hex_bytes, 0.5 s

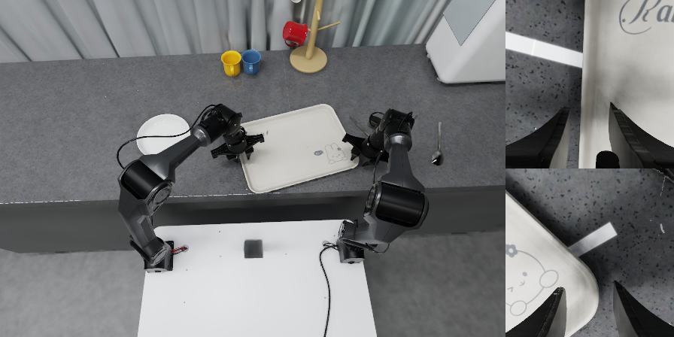R 326 805 444, -10 99 9, 87 13 -48, 33. L -52 807 459, 11 99 3, 95 -12 28, 32. Camera 840, -2 89 46, 100 2 0

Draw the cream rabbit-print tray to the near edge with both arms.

7F97FC81380B7FB806AEA7FA7F8813800800800AD1
